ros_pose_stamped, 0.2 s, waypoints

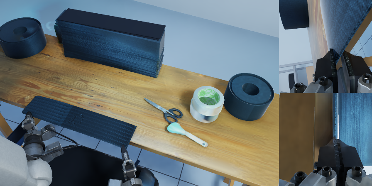R 508 202 1, 81 59 -1, 1 0 100, 3. L 507 583 6, 69 70 -21, -14 -15 -98, 7. Camera 122 -6 785, 61 24 -75, 36 -93 0
right_pose: {position: {x: 0.5079, y: 0.2016, z: 0.0014}, orientation: {x: 0.322, y: 0.632, z: 0.629, w: 0.317}}
right_gripper: {position: 0.0028}
left_pose: {position: {x: 0.5074, y: 0.5828, z: 0.0056}, orientation: {x: -0.721, y: 0.293, z: -0.241, w: 0.580}}
left_gripper: {position: 0.0072}

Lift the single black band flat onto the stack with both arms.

right_pose: {position: {x: 0.5183, y: 0.2026, z: 0.0282}, orientation: {x: 0.321, y: 0.631, z: 0.630, w: 0.319}}
right_gripper: {position: 0.0000}
left_pose: {position: {x: 0.5166, y: 0.5834, z: 0.0304}, orientation: {x: -0.715, y: 0.292, z: -0.243, w: 0.587}}
left_gripper: {position: 0.0000}
